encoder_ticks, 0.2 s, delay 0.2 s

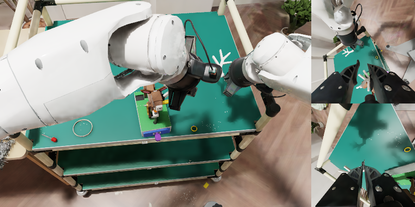R joints 27 -56 -59 -77 -90 -25 -13, 608 -255 147, 50 10 -86, -68 65 -33, 7. L joints -15 -71 8 -83 -36 32 -48, 499 -114 291, 30 -46 -84, -83 30 -46, 23. Camera 179 6 746, 51 -5 -86, -9 -100 1
2351,1416,1382,1174,1027,1761,1906,7,1875,1238,2138,1101,1636,2410,1507,23

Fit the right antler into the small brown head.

2485,1492,1337,1019,875,1864,1900,0,1876,1238,2138,1102,1637,2410,1507,24
